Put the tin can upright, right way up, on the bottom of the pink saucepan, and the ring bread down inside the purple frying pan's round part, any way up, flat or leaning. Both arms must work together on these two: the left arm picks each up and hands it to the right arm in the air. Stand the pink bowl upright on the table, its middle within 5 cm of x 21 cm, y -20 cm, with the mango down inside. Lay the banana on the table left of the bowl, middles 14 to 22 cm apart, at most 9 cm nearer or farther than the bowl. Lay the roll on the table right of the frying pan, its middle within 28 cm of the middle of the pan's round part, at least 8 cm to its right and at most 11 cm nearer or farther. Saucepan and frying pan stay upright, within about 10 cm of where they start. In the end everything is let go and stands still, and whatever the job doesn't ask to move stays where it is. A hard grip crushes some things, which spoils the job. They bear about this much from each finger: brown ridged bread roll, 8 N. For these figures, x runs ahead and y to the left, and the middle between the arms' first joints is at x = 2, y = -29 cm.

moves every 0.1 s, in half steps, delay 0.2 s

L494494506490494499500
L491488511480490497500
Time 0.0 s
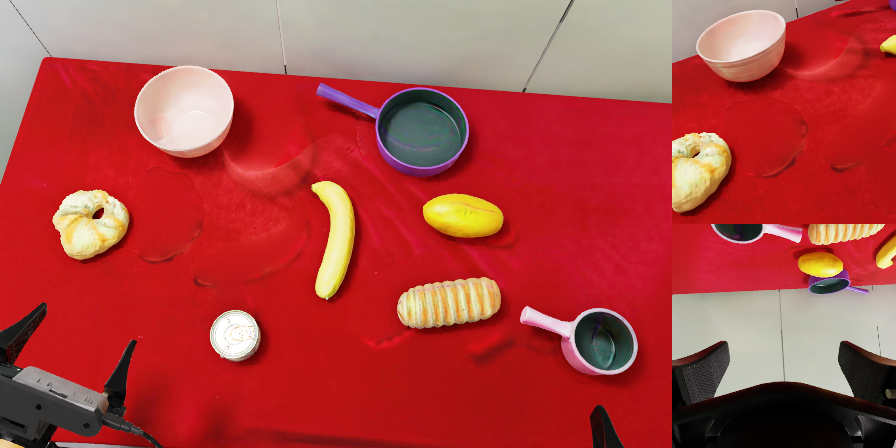C570 R573649255499550587400493502100 L427669280525539589590524464100

L485474521471480492500
L479466527467474488500
L478468533467470486500
L480474535465468482500
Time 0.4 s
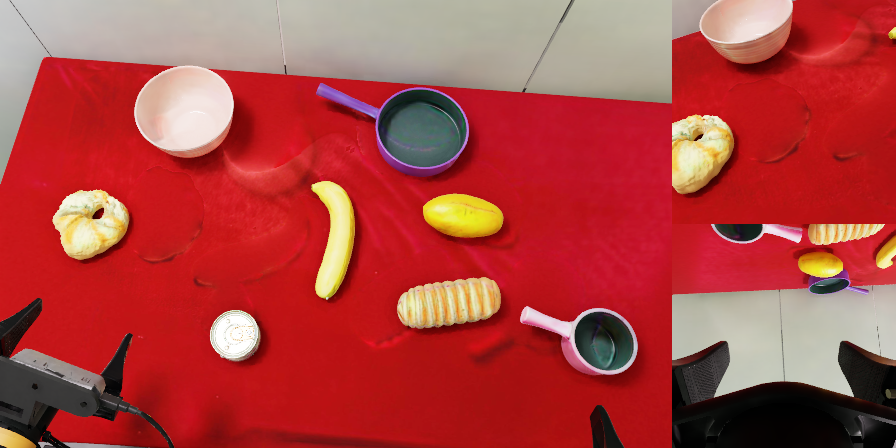C570 R573649255499550587400493502100 L426667282520549585592520467100

L482482539465468480500
L482486543465466478500
L483494545467466478500
L483498547467466478500
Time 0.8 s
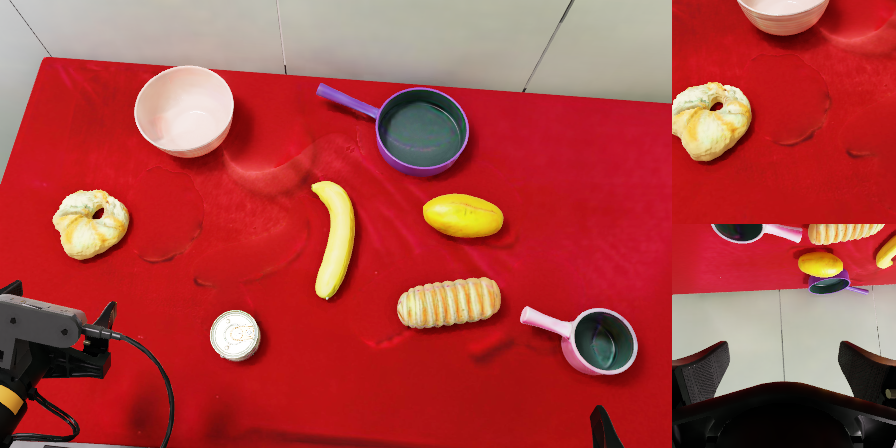C570 R573649255499550587400493502100 L422663288510563577598508481100

L485504547467464478500
L485508547467464480500
L483512547469462480500
L481516547469464480500
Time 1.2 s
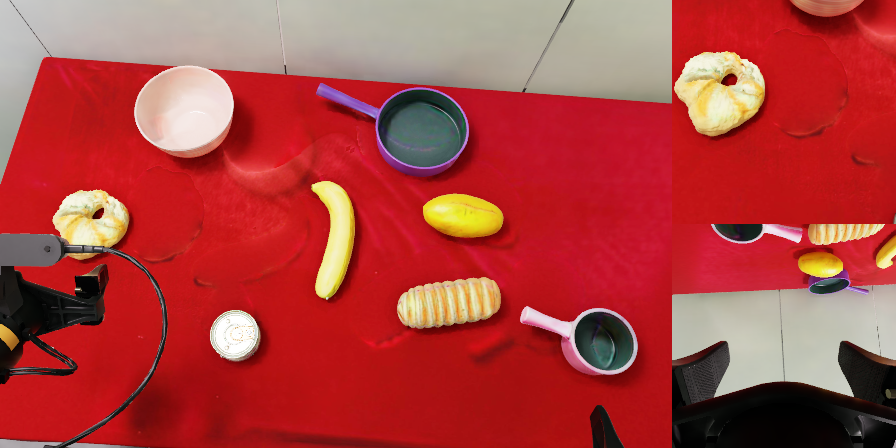C570 R573649255499550587400493502100 L419662295504576565600496499100

L479520547471462480500
L481524545471462480500
L482530543471460480500
L482532541473458479500
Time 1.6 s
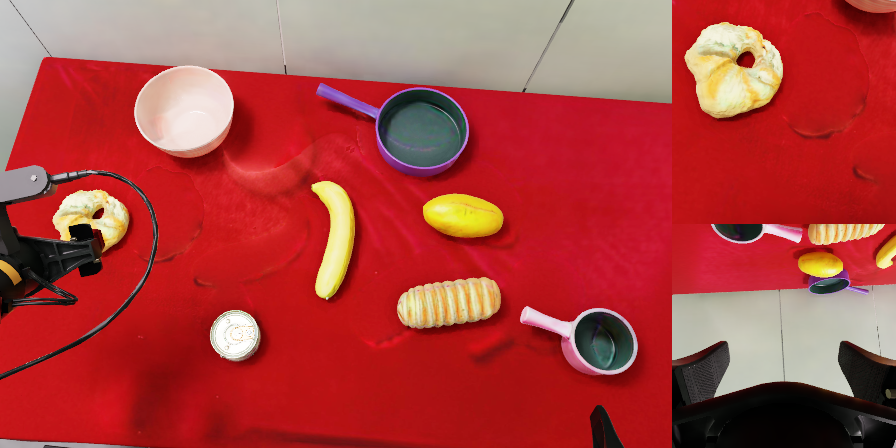C570 R573649255499550587400493502100 L415666303499586550597489520100

L482536539473458479500
L480538539473458479500
L480540537473458481480
L482540533473456481480
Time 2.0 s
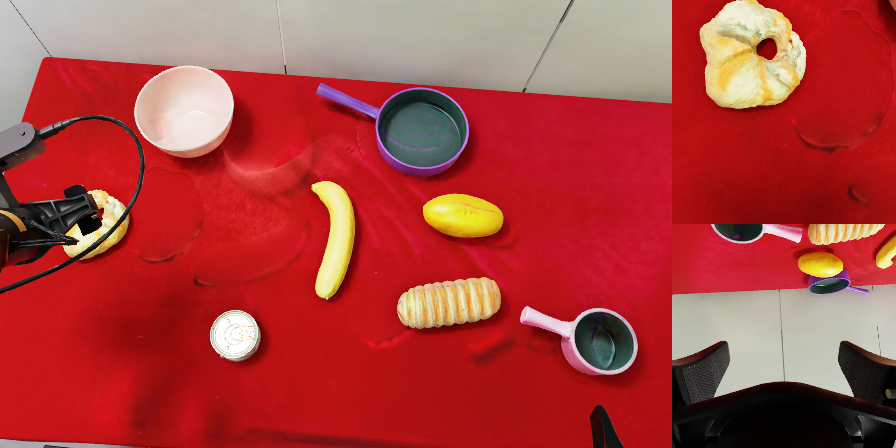C570 R573649255499550587400493502100 L412671310498593536589485542100

L481544527473456481490
L483548523473456483500
L483552521473456483500
L483552519475456485500
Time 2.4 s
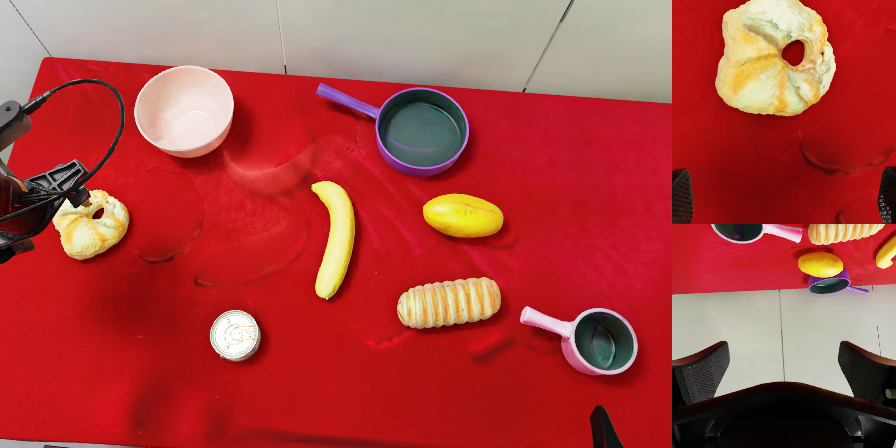C570 R573649255499550587400493502100 L408678316500598521576486564081

L489534511483468489500
L490530509483472491500
L493526510485474491500
L493528510485474491500
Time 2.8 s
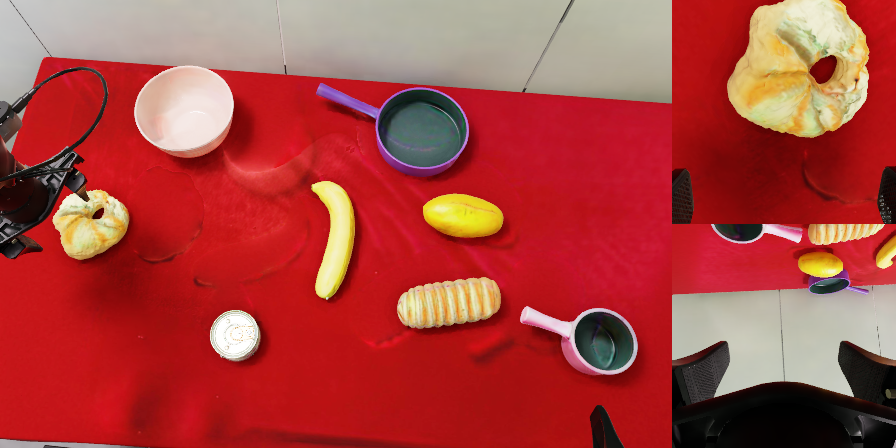C570 R573649255499550587400493502100 L405686319502599510561491579081

L496524506487478491500
L496520504490480493500
L498516504492482494500
L498514504492484494500
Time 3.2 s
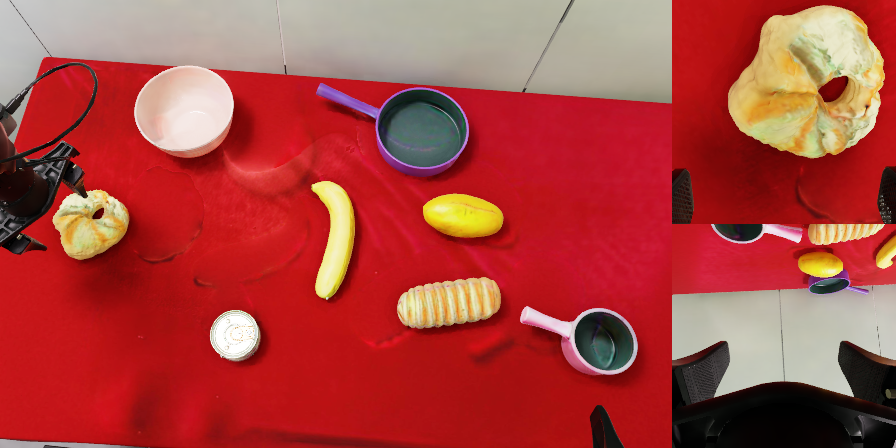C570 R573649255499550587400493502100 L403690321504600504551494586081

L498514504492484494500
L496514504490484495500
L498514504492486494500
L500508500494490494500
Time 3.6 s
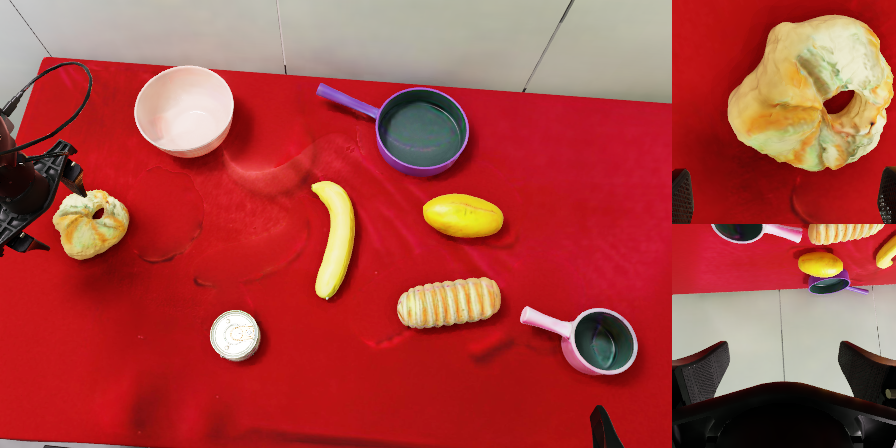C570 R573649255499550587400493502100 L402693322506600501545497589081

L502504498496492496500
L504500498498494496500
L504500500
L504500500
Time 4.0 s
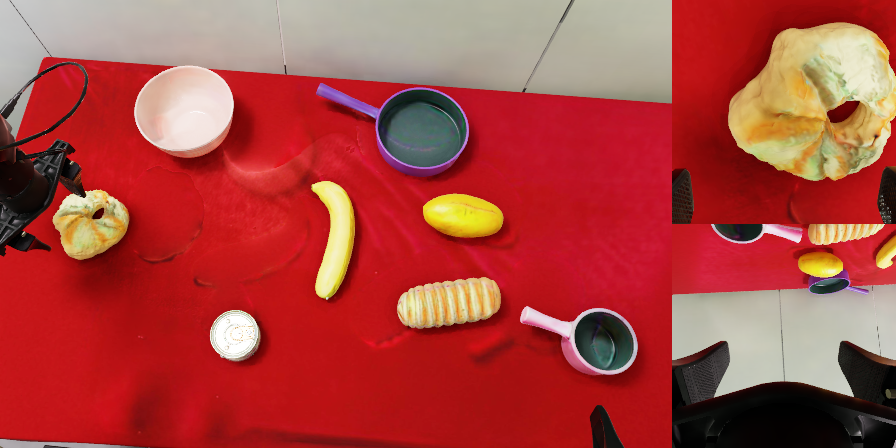C570 R573649255499550587400493502100 L402694323507600499542498591081

L504500500
hold
hold
hold
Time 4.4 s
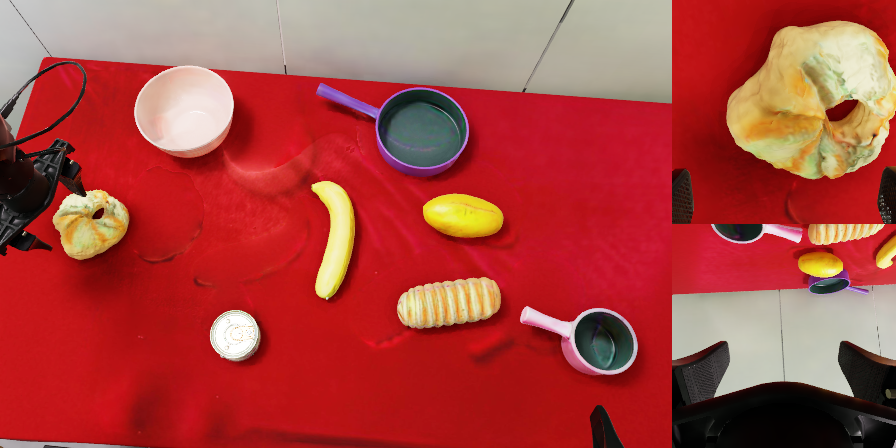C570 R573649255499550587400493502100 L402694323508600499541498591081

hold
hold
L500518498
L500536498
L502560498498500502500
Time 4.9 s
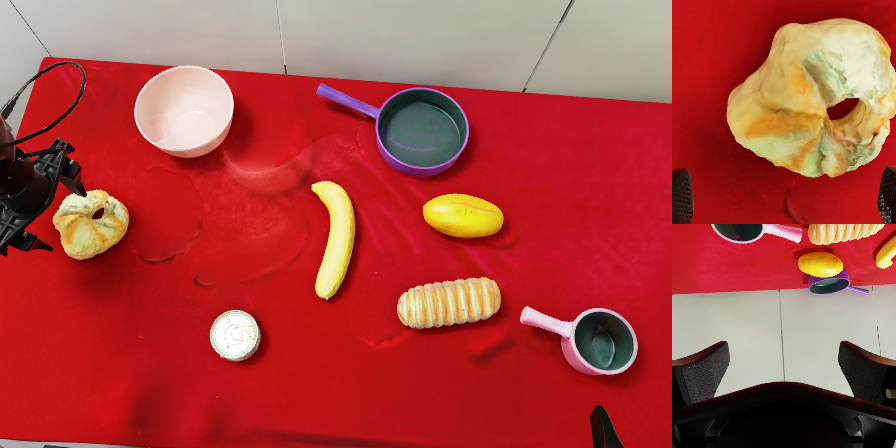C570 R573649255499550587400493502100 L402695322508600498540498592081

L502578498
L502576500
L502570500
L502552502
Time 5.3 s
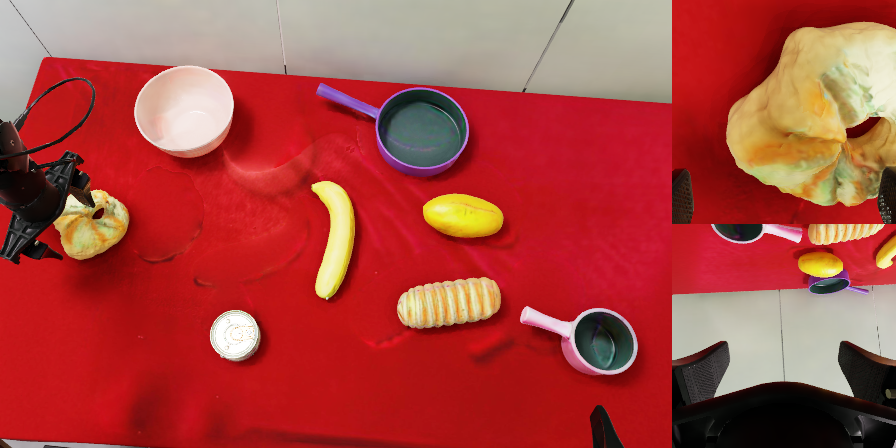C570 R573649255499550587400493502100 L402703321509600496539500592081

L502538502
L502522500502504502495
L500512500502504502495
L500506500502504502492
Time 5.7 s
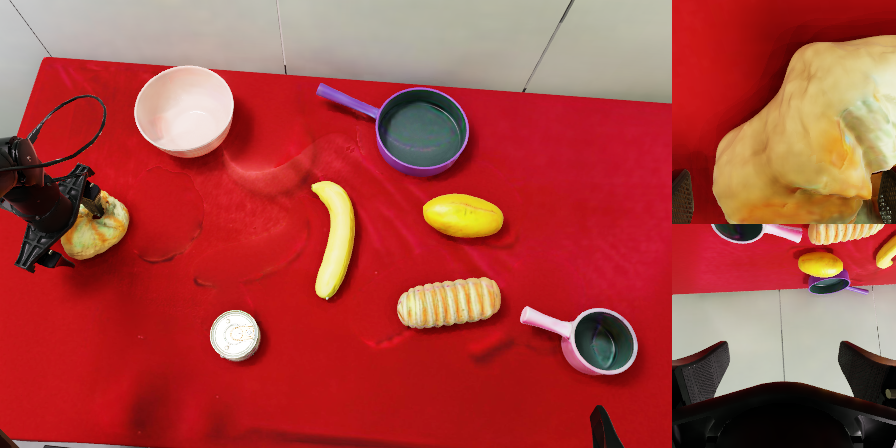C570 R573649255499550587400493502100 L403711321509600496538500593080

L502504498502504502492
L502506498502504502492
L502504498502504502492
L500502498500504502492
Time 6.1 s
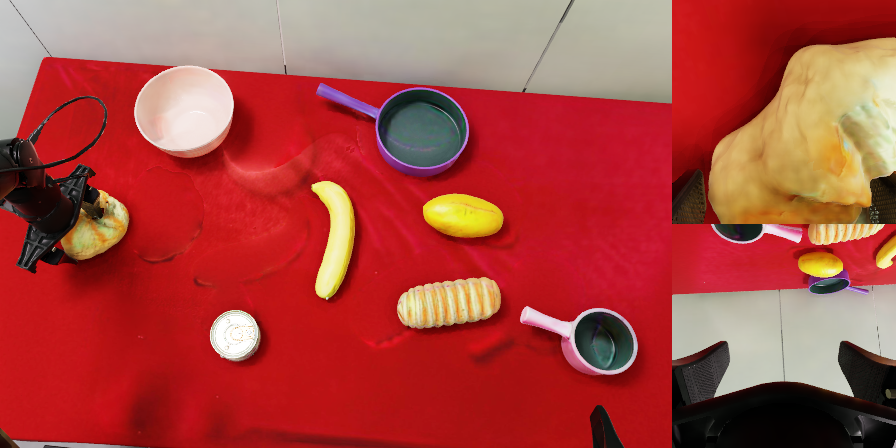C570 R573649255499550587400493502100 L403712322509600497538500592069

L500500498500504502492
L500500498500502500492
L500500498500502500492
L500500500500500500495
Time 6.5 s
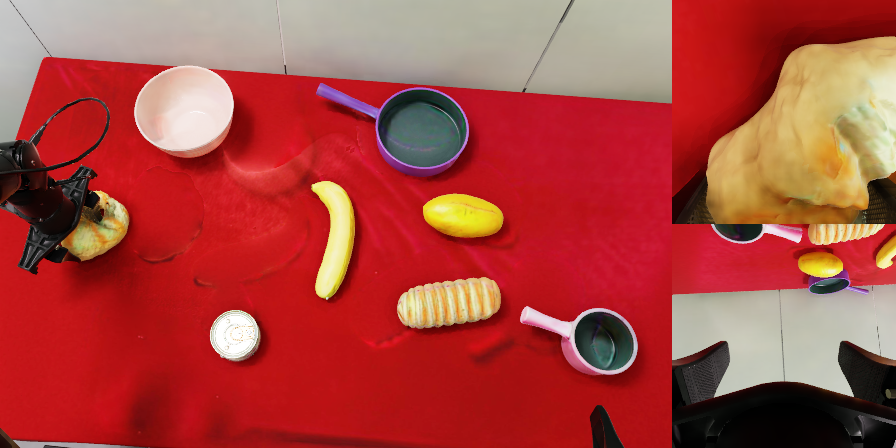C570 R573649255498550587400493502100 L403713321508600497539499592060

L500500500500500500495
L500500498500500500506
hold
L500488500
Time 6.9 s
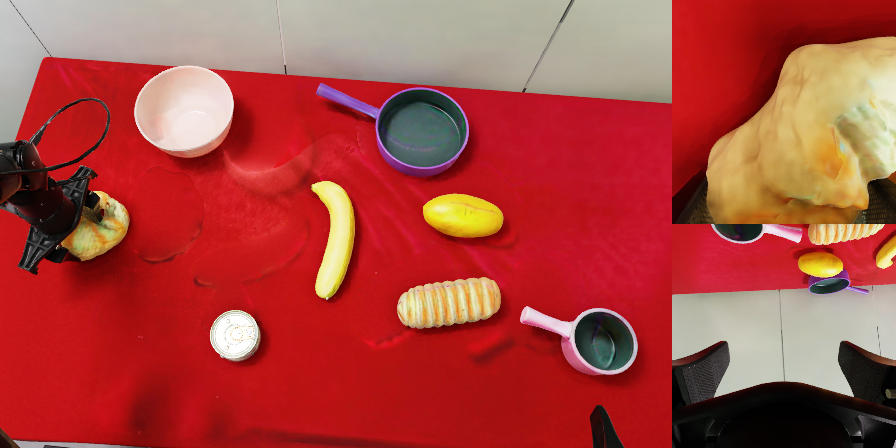C570 R573649255498550587400493502100 L403713321508600497539499592060

L500474500
L498458500
L498442504
L498438506
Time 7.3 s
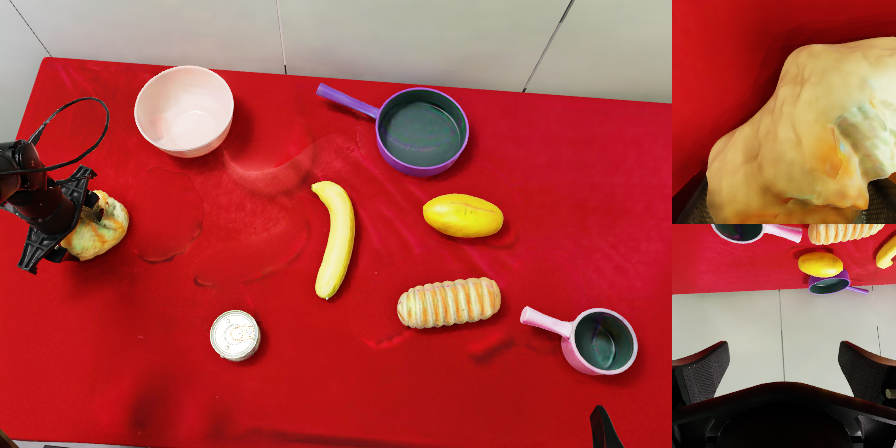C570 R573649255498550587400493502100 L403711321508600497539499592060

L499438510
L498458508
L500474508
L500484508
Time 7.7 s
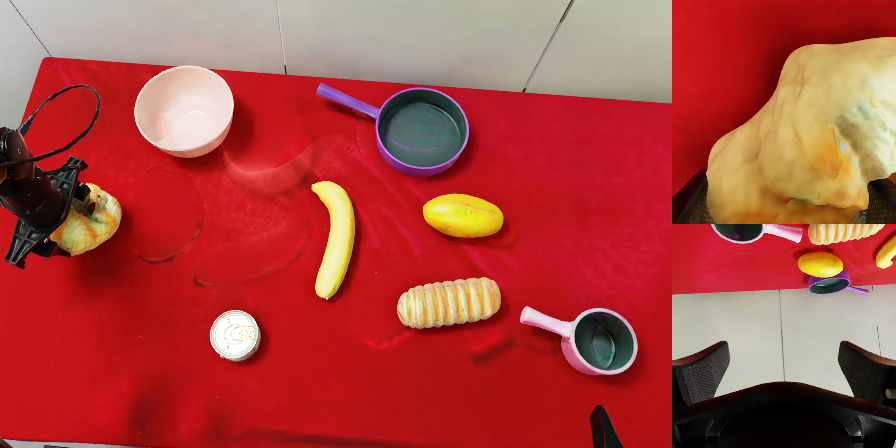C570 R573649255498550587400493502100 L403704321508600497539500592060

L500486508
L501486510
L501486510
L500490508
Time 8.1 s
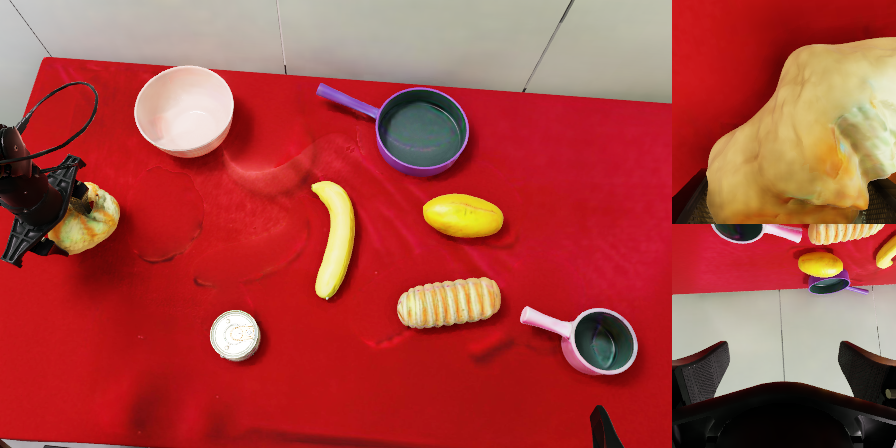C570 R573649255498550587400493502100 L403703321508600497539500592060

L500494504
hold
hold
hold
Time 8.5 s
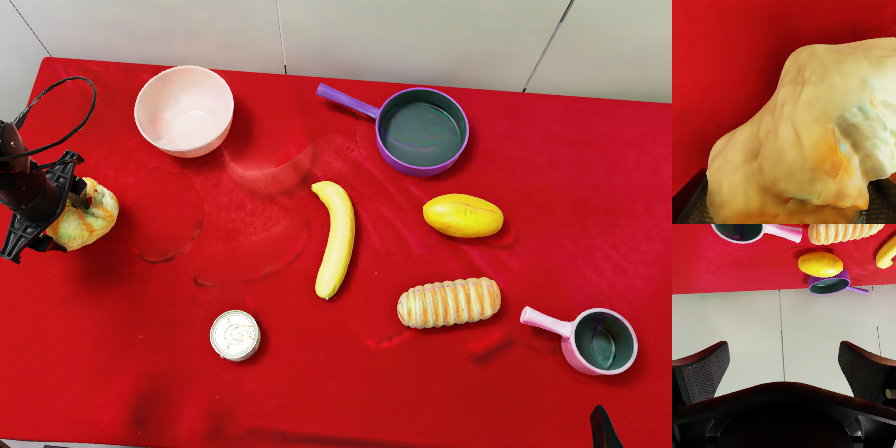C570 R573649255498550587400493502100 L403701322508600498539499592060

hold
R486498507494492502500 L526492495506506494500
R471494514486484503500 L551486487509514489500
R457490520480478505500 L575482480513520483500
R449486525480476505500 L585482479513522481500
R451486525482476505500 L581484481515522483500
R449486527482474507500 L581482483517522483500
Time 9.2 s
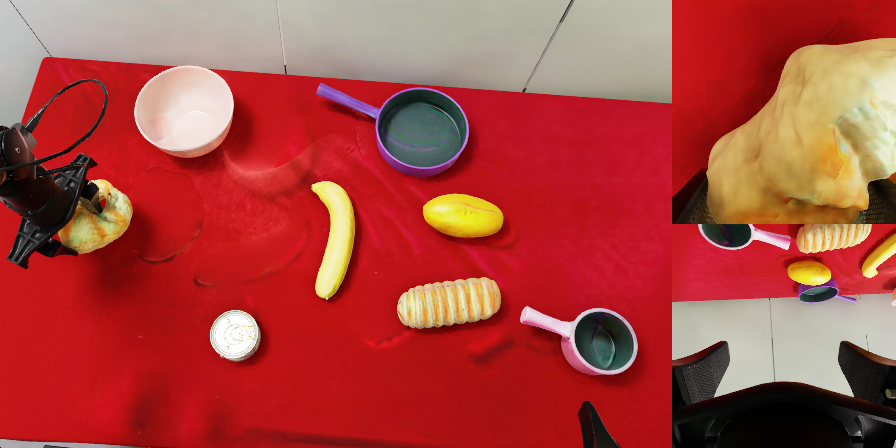C570 R569649257492556583400491496100 L410698319513599500547493588060

R448484529480476507500 L581482481517522483500
R450484529482478507500 L575484484517520485500
R446484533482476509500 L577484484517522485500
R442486533481476511500 L581484483517522485500
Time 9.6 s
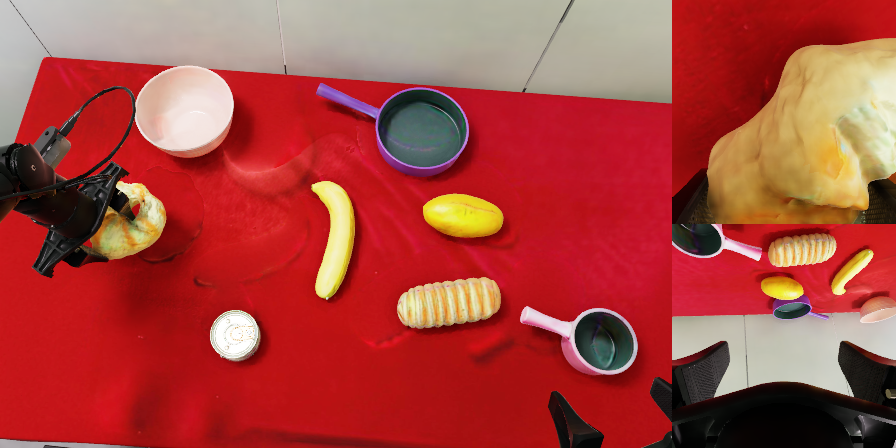C570 R561647261479565573402486484100 L423694316523597506557482580060

R448488533483478511500 L575484484517520487500
R444488535483478511500 L575484484517522487500
R438488542483478513500 L577482482519522485500
R442490539485480513500 L571484484517520487500
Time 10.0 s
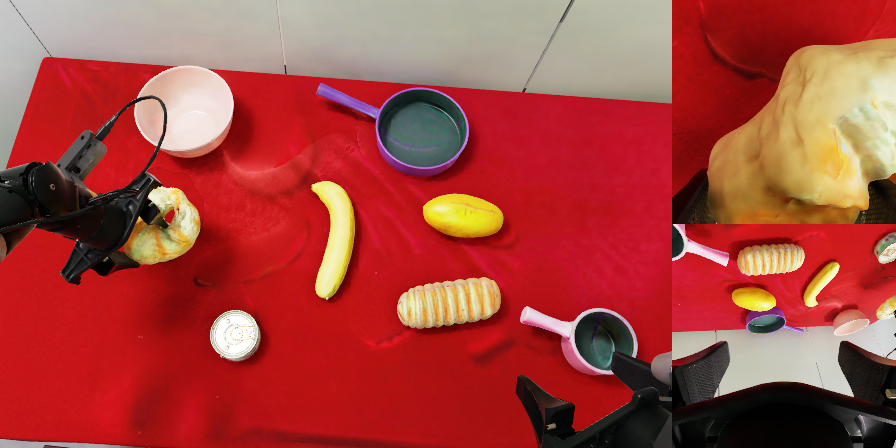C570 R553646265466571562406478474100 L436691312532594510566470570060

R440492543483480515500 L573484484517520487500
R437492548483480517500 L575482484519522487500
R440492545485480517500 L569484486517520487500
R439496550485482517500 L571482484517520487500
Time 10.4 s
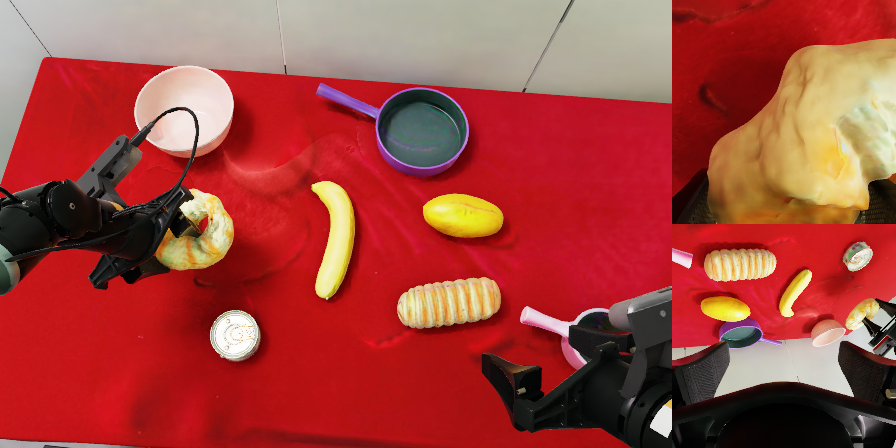C570 R543646271455574549411468467100 L448687309540591514572460557060

R435498554483482519500 L575482484519522487500
R441500551483486519500 L571484484517520489500
R439504554483486521500 L573482484517520489500
R437510556483488523500 L575482484517520489500
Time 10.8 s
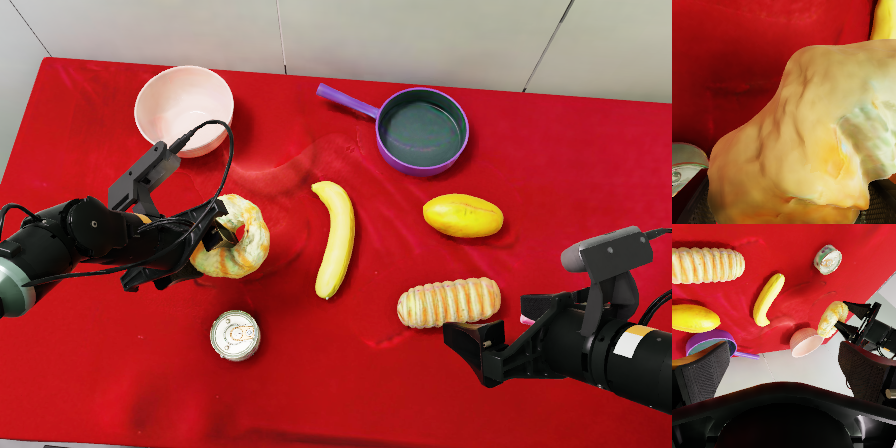C570 R534646278443574536418455464100 L461683306549586515576449542060

R439512554485488521500 L571482484517520489500
R439516556485490523495 L567484486517518489500
R437522558483490523495 L565484486517516489500
R441524555485492523492 L559486489516514491500
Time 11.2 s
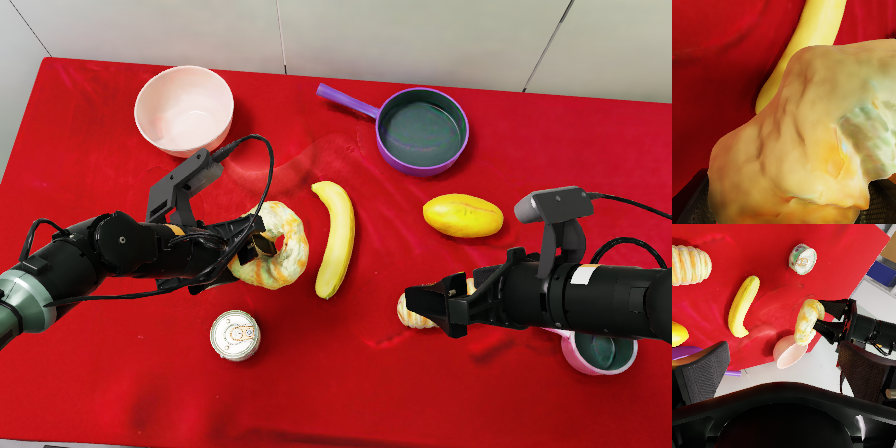C570 R524649287433571523426442465099 L473680302556581516577441526060

R441528553485494521492 L536492494510506493500
R439532552487496521492 L514498501
R446528541491498517492 L502502508
R444532535493498514492 L498504508
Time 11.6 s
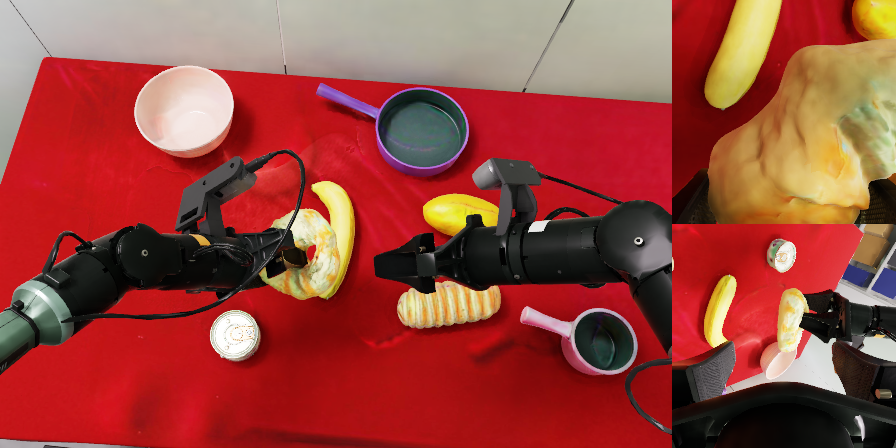C570 R515654295425564513435430470088 L482677300562577515576436515060

R440534529495498512492 L498504506
R453526523498498508492 L498504506
R457524516500500506492 L498506504
R459522514502500502492 L498506502
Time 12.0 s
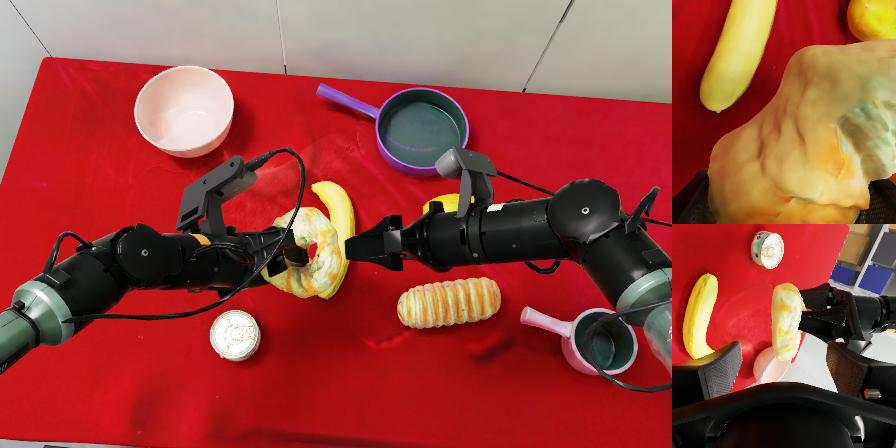C570 R506660300420559510440424474076 L482677300562577517575436515060

R461520510502498502492 L498506500
R464520508502498502495 L500504498
R470516508
R474514507
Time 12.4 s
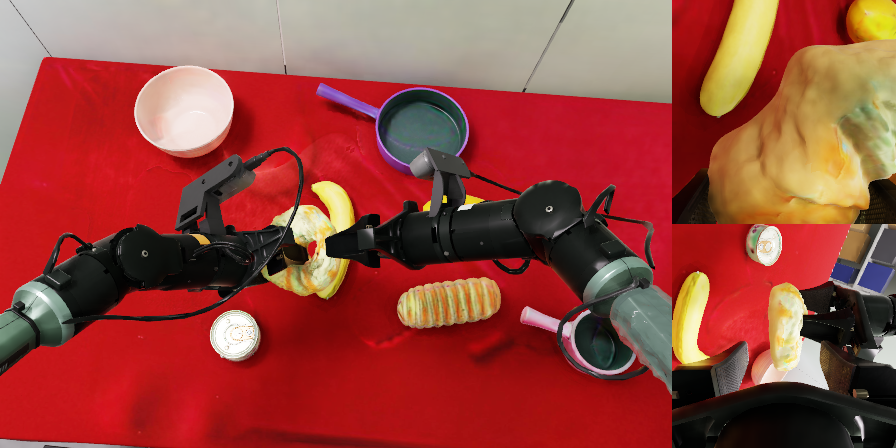C570 R500664302420559510441423474065 L482677301562576518575435515060

R476512507
R482508505
R484506505
R482506505
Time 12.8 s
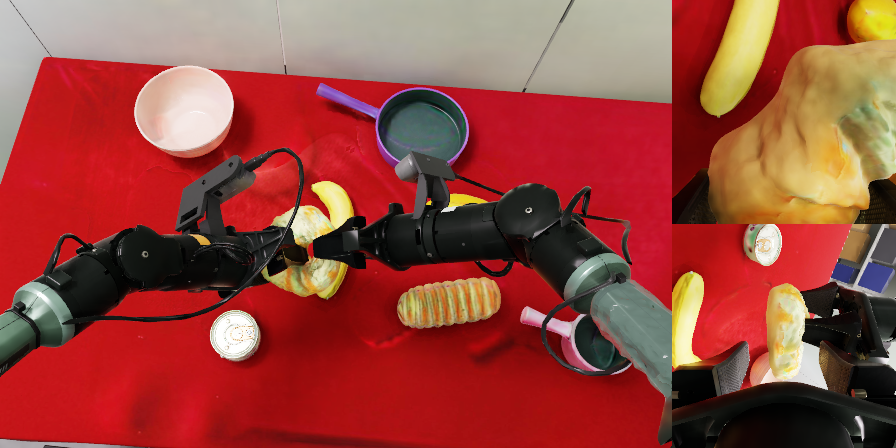C570 R497667302419558510441423474064 L482677300562576518575436515060

R480508505
R482508505
R488504505502500500495
R492502504502498500495
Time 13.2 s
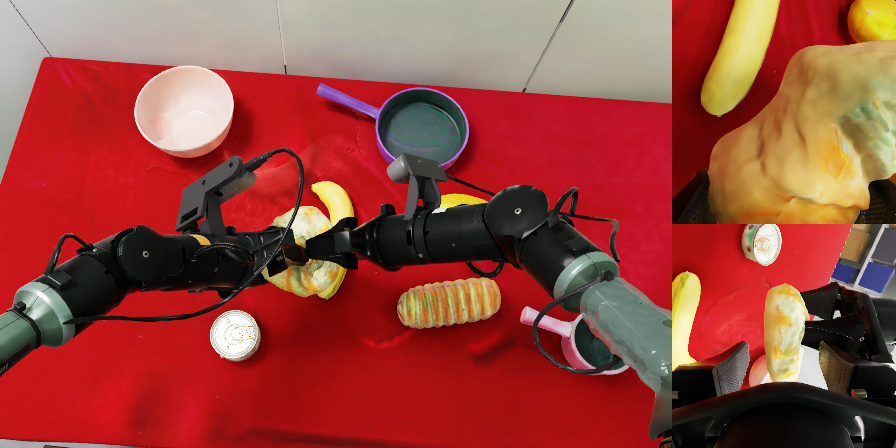C570 R495668303419558510441423474064 L482678300562576518575436515060

R494500504502498500492
R494500502502498502492
R494500502500498502492
R494502500500498500492
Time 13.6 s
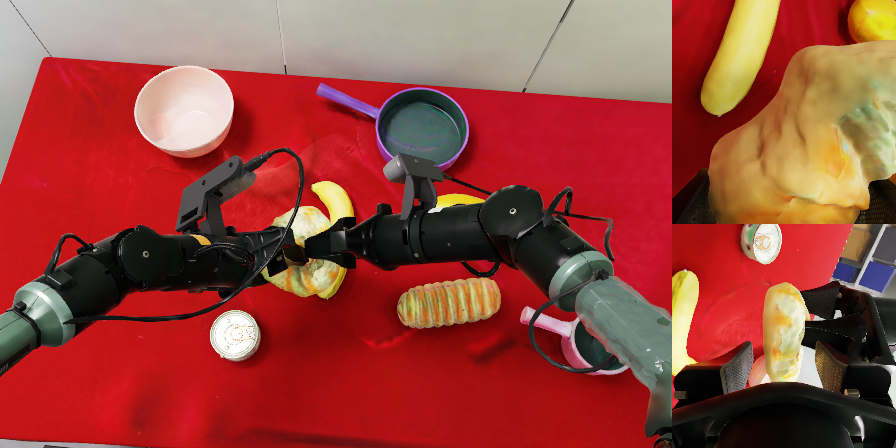C570 R494668303420558511441424474055 L482678300562576518575436515059

R496500500500498500492
R498500500500500500492
R498500500500500500492
R500500500500500500492
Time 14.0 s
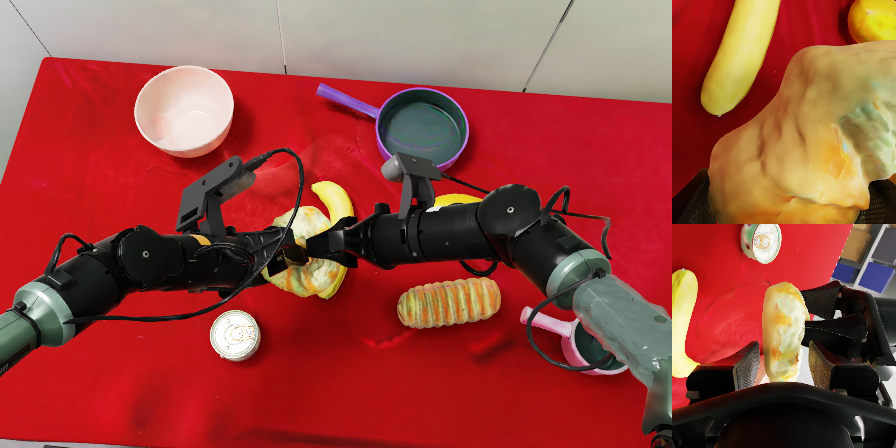C570 R494668303419558511441424473043 L482678300562576518575436515059

R500500500500500500492
R500500500500500500492
R500500500500500500492
R500498500500500500492
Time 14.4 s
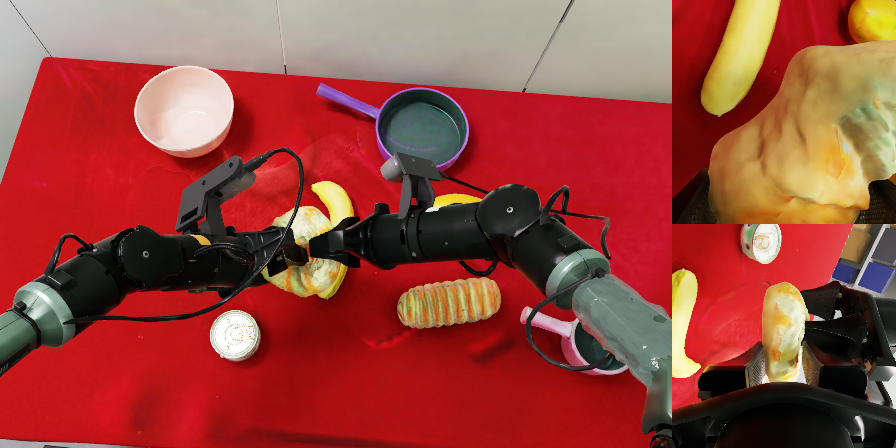C570 R493669303419558510441424473031 L482678300562576518575436515059

R500498500500500500492
R500498498500500502492
R498496498500500502492
R498496498500498502492
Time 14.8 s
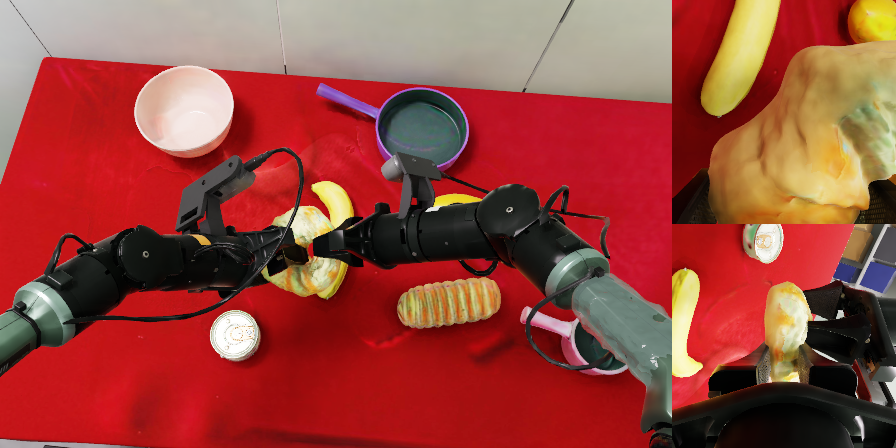C570 R494669304420559511441424473022 L482678301562576518575436516059

R498496498500500502495
R498496498500500502506
R498498498
hold
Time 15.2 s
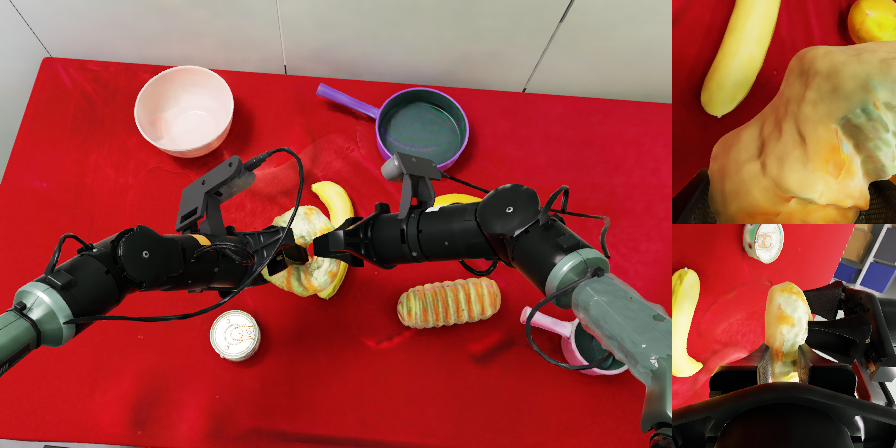C570 R494669304420559511441424473022 L482678301562576518575436516059

hold
hold
hold
hold
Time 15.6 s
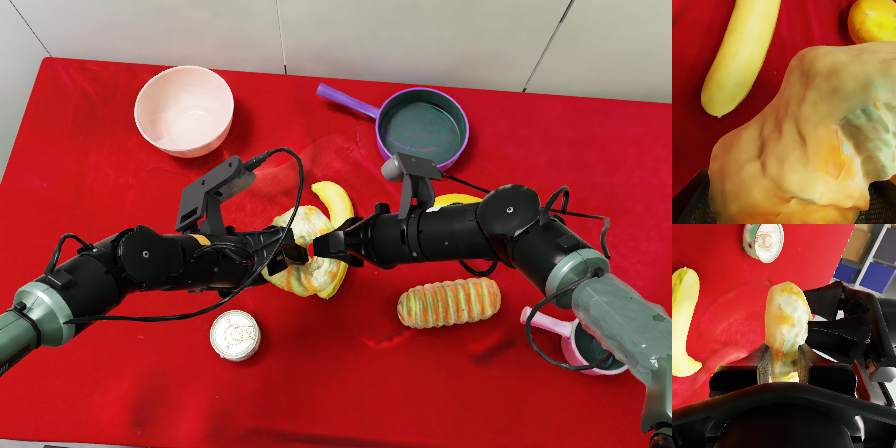C570 R494669304420558511441424473022 L482678301562576518575436516059

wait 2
L500500500500500502514
L500500500500500502513
L500500500500500500507
hold
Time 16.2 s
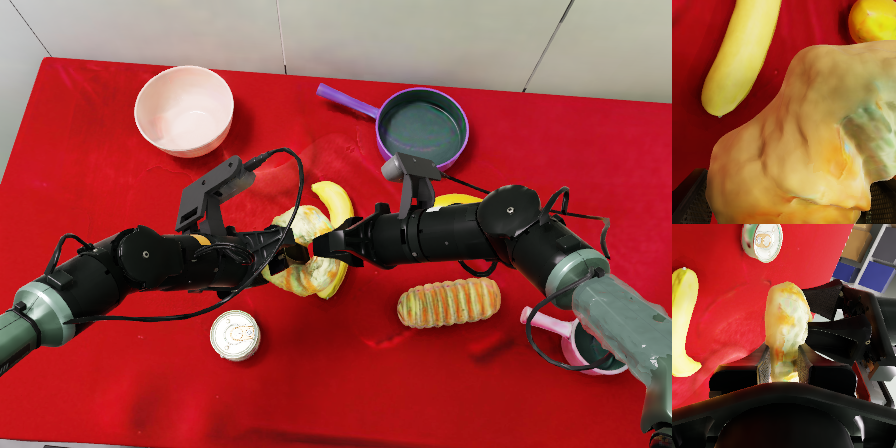C570 R493669303419558511442423473022 L482678300562577518575436516068

R504502500
R504502502
R504502502
R504502502
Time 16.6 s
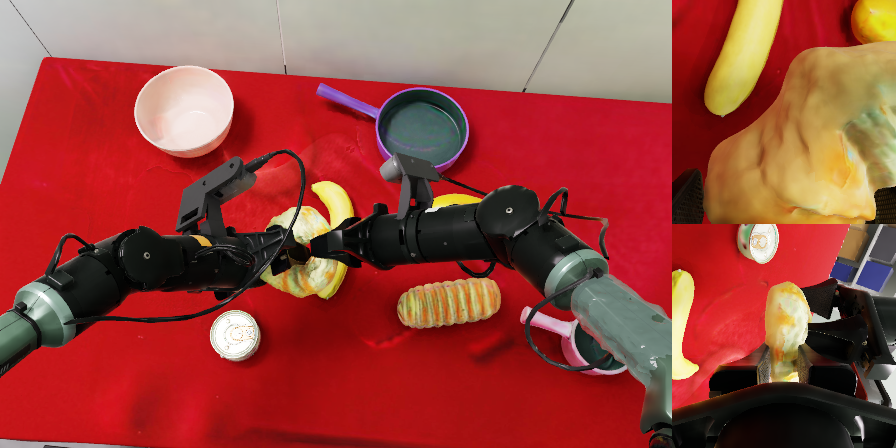C570 R493669303419557510442423474022 L482678300561577518576436515071

R504502502 L490486499
R504502502 L480474495
R519508525496510498500 L465458492
R535514548492520496500 L457446490502502500500
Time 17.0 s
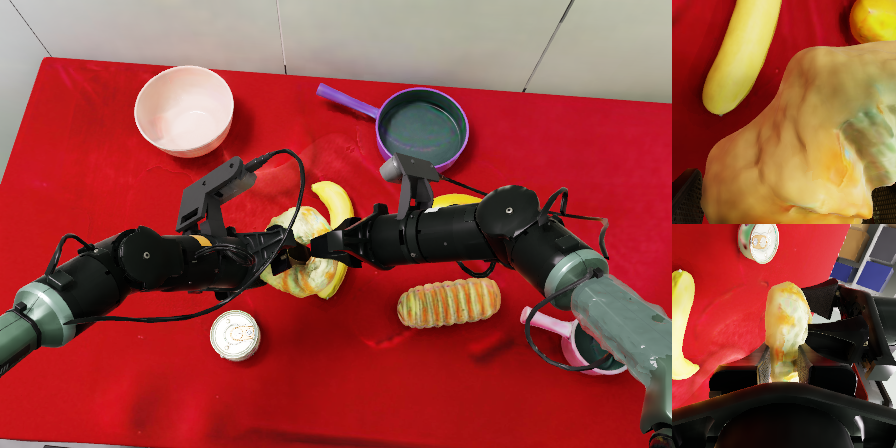C570 R493669303419557510442423474022 L482677300562577517575436515071

R546518568488526497500 L459452490504504504512
R551524579488530499500 L467464492508504508512
R553530581486532499500 L472472494511504509506
R537524558490524499500 L480480497508502508500
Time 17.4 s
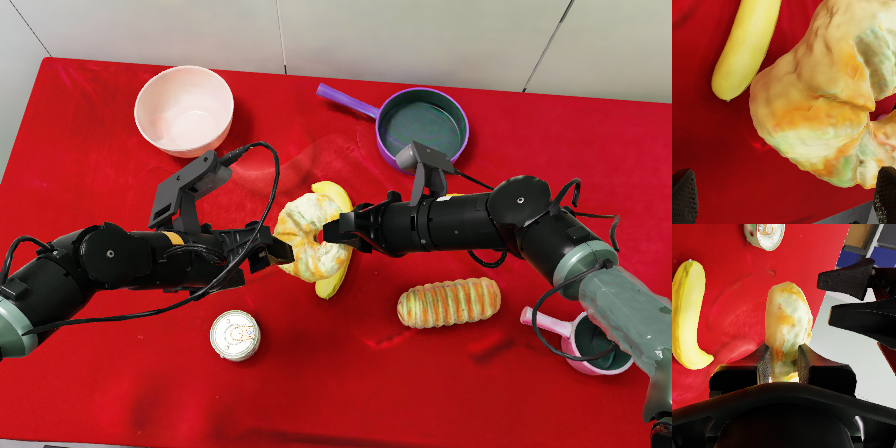C570 R498669309420558515440422482022 L476671298562577517576436514080

R535522558492524498500 L484488497511504509500
R542524566492524498500 L486494497515506511500
R548528577490528499500 L486496497519510513500
R542524562492524498500 L488498499517506511500
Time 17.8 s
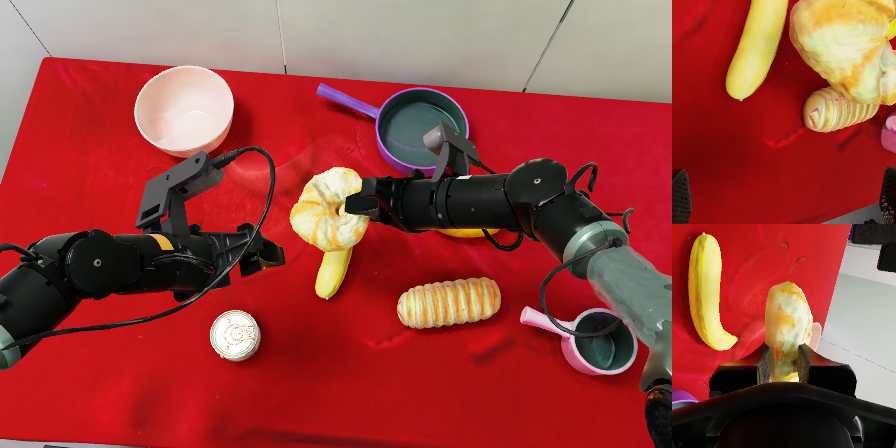C570 R504672319423559522438422495022 L473669297558579518579439509083

R542526562492524500500 L490502501519508511500
R544526568492524500500 L490506501521510513500
R550528577490528501500 L488506499523512515500
R542524562492524500500 L490504501521508513500
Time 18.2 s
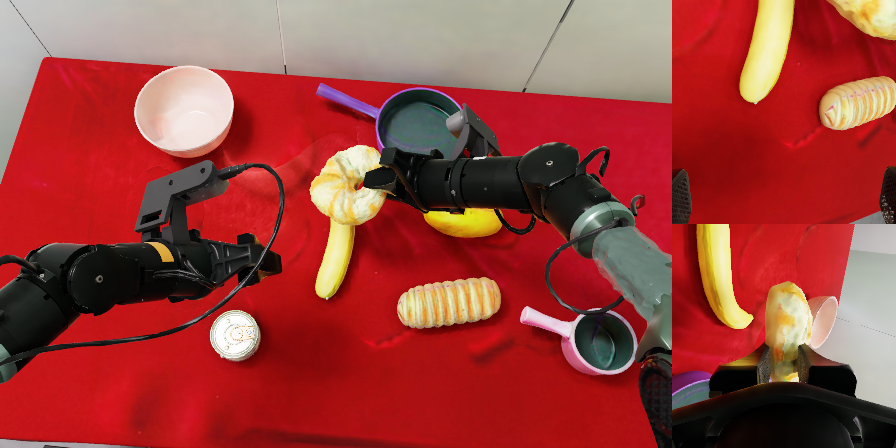C570 R510675328426561529438422506022 L472669296555581521583444500083

R544524562494524500500 L490504503521510513500
R546526568494524502500 L490504503523510513500
R552528577494526502500 L490506501525512513500
R544524562494522502500 L492502502521508509500
